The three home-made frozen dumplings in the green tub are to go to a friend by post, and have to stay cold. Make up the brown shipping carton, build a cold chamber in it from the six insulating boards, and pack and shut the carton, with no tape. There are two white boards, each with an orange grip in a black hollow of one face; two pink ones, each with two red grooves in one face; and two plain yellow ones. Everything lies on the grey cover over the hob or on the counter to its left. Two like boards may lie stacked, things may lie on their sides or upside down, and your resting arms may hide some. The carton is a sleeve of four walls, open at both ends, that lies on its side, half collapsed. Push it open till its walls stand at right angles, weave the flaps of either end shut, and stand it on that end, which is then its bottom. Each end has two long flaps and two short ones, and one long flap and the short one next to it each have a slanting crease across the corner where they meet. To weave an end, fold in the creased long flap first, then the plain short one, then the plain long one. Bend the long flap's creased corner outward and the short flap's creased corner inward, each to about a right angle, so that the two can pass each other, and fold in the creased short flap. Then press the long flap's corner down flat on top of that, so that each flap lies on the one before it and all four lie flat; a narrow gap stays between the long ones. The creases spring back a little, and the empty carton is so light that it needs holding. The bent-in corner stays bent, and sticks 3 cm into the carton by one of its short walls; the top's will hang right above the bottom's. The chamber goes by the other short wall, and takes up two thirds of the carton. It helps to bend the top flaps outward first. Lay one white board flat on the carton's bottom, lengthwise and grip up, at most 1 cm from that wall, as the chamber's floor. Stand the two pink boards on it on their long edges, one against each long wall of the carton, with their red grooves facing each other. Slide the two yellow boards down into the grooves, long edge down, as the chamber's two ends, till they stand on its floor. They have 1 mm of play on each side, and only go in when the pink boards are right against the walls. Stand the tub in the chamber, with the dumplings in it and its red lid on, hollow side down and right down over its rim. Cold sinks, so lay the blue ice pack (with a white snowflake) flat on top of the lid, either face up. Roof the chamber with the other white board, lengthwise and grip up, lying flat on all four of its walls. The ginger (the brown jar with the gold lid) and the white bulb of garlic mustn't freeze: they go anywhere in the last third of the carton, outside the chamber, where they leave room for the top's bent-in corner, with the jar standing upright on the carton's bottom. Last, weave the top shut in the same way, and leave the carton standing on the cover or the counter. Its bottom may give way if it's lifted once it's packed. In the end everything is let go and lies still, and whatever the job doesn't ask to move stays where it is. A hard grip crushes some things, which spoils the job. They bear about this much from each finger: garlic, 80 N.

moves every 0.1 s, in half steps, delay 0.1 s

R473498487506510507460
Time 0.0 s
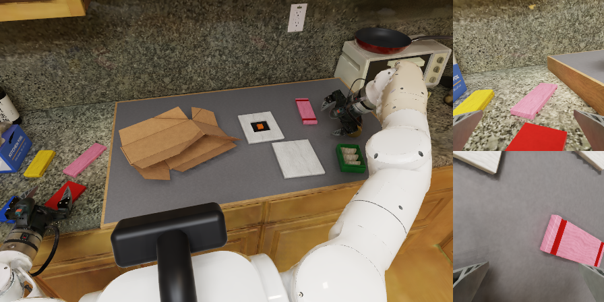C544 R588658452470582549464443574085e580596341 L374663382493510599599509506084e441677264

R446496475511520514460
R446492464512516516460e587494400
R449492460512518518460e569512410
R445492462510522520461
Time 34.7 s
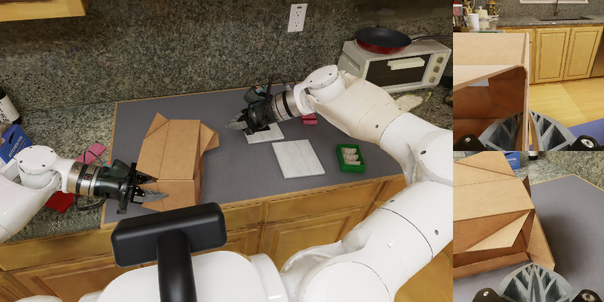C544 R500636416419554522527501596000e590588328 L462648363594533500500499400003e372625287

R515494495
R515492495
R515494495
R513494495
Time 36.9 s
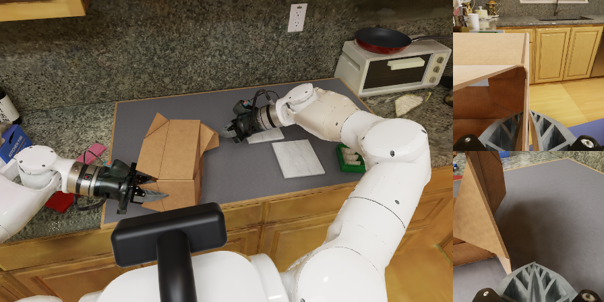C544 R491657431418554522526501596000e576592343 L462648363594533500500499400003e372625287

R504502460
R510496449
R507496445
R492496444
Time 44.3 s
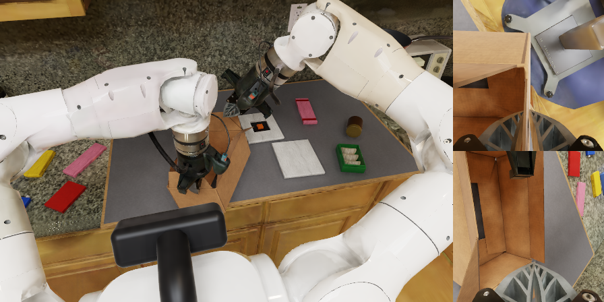C544 R498612400445581518424442529000e585571324 L479645364496600500468499405003e414567323

R477498476526474486500 L450508513508530521498
R477498476524474487500 L451508510508532519498
R479498476523474485500 L450508513510532516498e495468468
R479498476525474484500 L448506515509532514498e492464461
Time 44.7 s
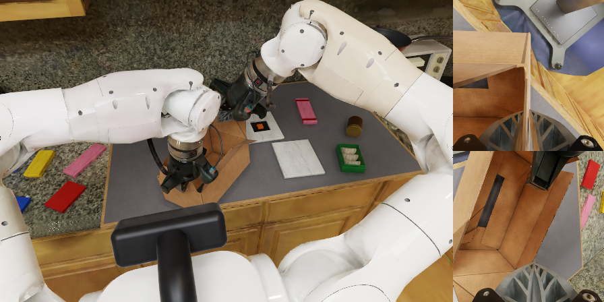C544 R494612395450583523415447505000e585570323 L470647366484598509447499415003e415562319

R476498474526474486500 L441504519509532512498
R476500474524474487500 L439506523510534508498
R487500484512484491500 L439506523509534506498
R492498493504494497500 L441506522508534507498e465488460
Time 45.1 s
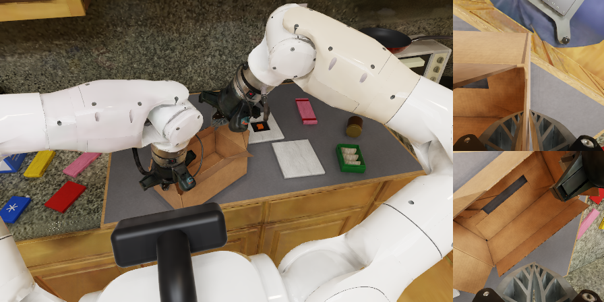C544 R490612391454584529411457482000e585570322 L458648370480596520427499432003e410558313

R498498500 L442504526505534505498e465490458
L437500531503534504498
L445500530502532500498
L454500524502526500498
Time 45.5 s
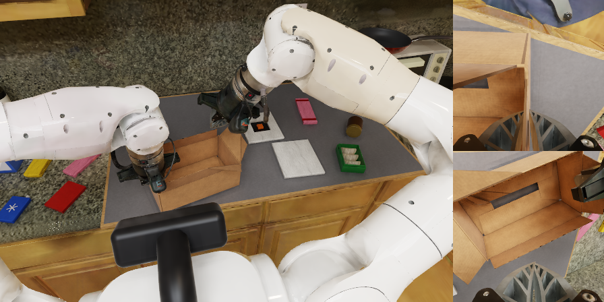C544 R490612391454584529411458480000e585569322 L447649376484595528411498454003e401558306

L465502518500520500498
L480502510500510500498
L484504512500508498498
L482504514500512498498
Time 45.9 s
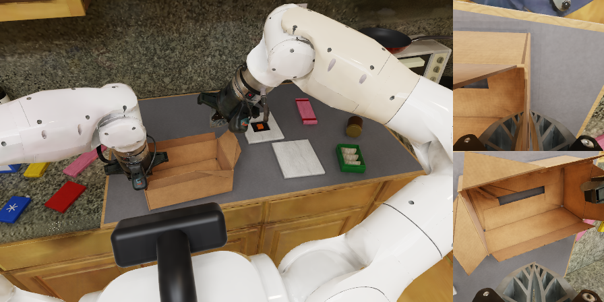C544 R490612391454584529412458480000e585569322 L442649379487594530406498466003e395561303

L481506514500508498498
L484504512500506500498
L486504511500508500498
L486504511502508500498
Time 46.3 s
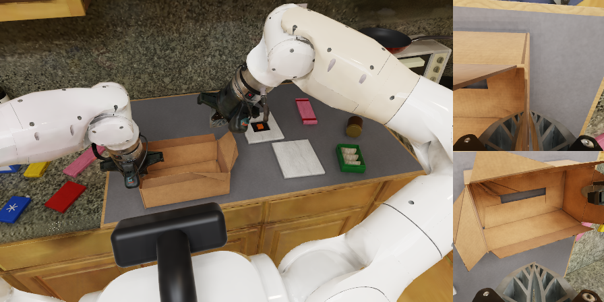C544 R490612391454584529412458480000e585569322 L439650381490595531404498474003e393563302

L486506509502506498498
L489506506500506498498
L493504504
L496502503
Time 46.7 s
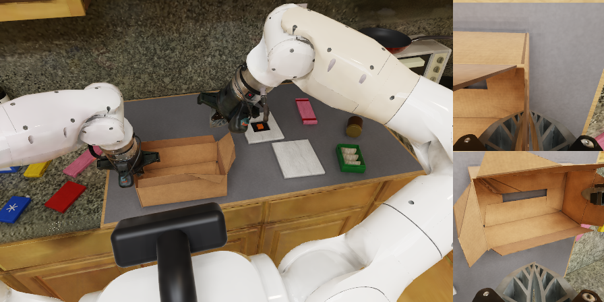C544 R490612391454584529412458480000e585569322 L437650383492594532402499479003e391565301

hold
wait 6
L498504500
L500508500
L500512498
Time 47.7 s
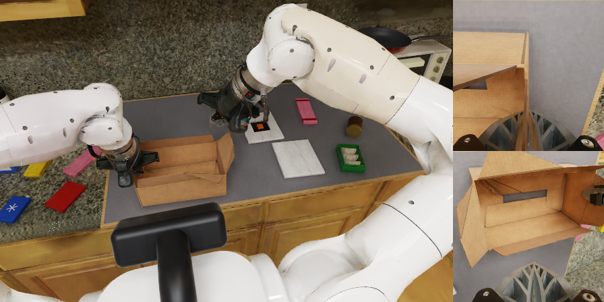C544 R490612391454584529412458480000e585569322 L437651383492594532402499479003e391565301

L500514498
L500500500
L500500500500500500498
hold
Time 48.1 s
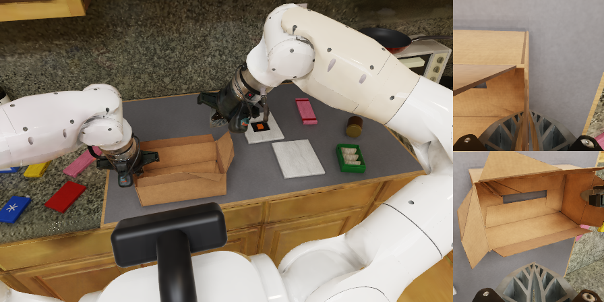C544 R490612391454584529412458480000e585569322 L436651384492594533402500478003e390565302

hold
hold
hold
R485522515505502493500
R472544530510504488500
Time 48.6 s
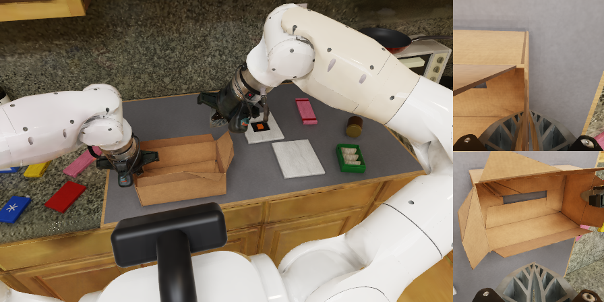C544 R489612392454584530411459480000e584569322 L436651384492594533402500478003e390565302

R470548523505502487500
R470550521505502485500
R467552529509504484500
R472548522505502487500
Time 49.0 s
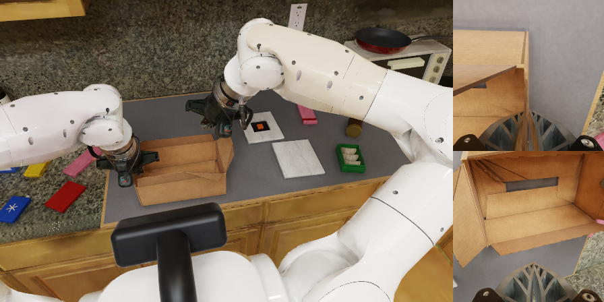C544 R484620398463585537407468481000e578566327 L436651384492594533402499478003e390565302

R479554515504502489500
R482564520504504491500
R488554509500500492500
R493556504
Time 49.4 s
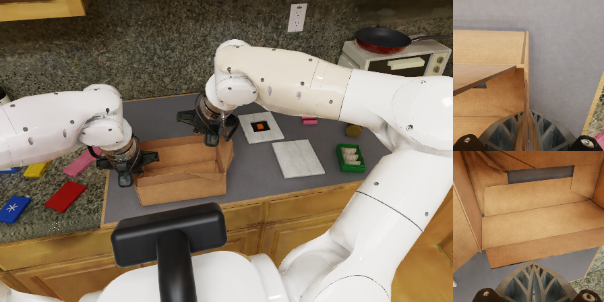C544 R480630403469586541405475482000e571564332 L436651384492594533402499478003e390565302

R495566505
R502554500
R499508513
R493474536
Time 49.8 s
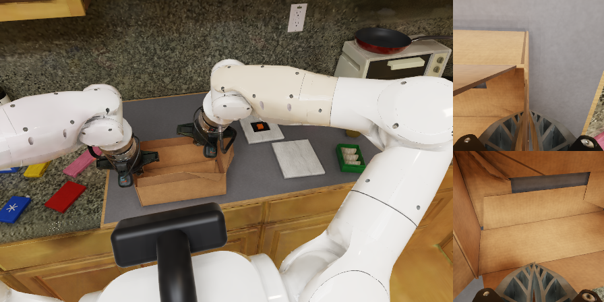C544 R479639404470586540405476481000e569566336 L436651384492594533402499478003e390565302

R488478551
R487494554
R489512553
R490524551
